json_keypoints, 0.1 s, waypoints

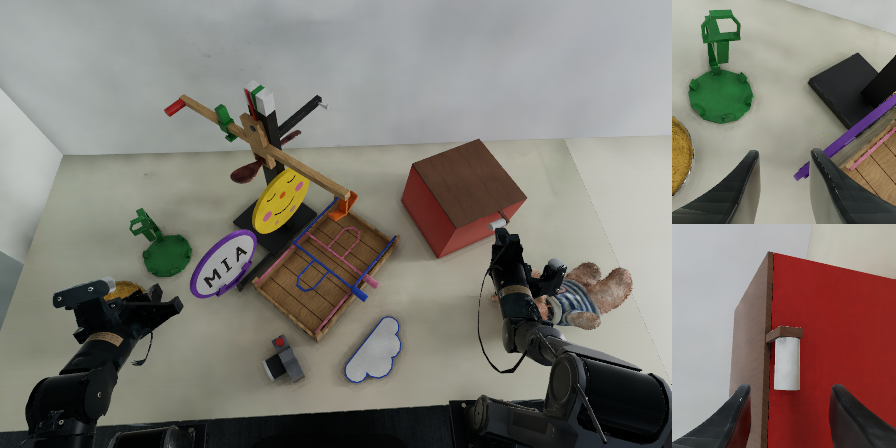R 332 -379 168, 94 -19 -29, -32 -12 -94, 40. L 227 291 267, 77 -2 -63, 16 -96 23, 24. Camera -3 4 895, 48 -5 -88, -7 -100 2
{"right": {"points": [219.3, -356.5, 203.3, 341.4, -375.3, 196.5, 322.4, -382.5, 140.0]}, "left": {"points": [134.6, 293.7, 342.9, 230.9, 269.9, 271.9, 223.9, 312.2, 261.8]}}

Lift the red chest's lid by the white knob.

{"right": {"points": [219.4, -356.2, 203.0, 341.6, -373.5, 195.3, 322.3, -380.9, 139.0]}, "left": {"points": [126.8, 295.5, 338.7, 225.9, 275.3, 270.4, 225.7, 319.1, 271.3]}}
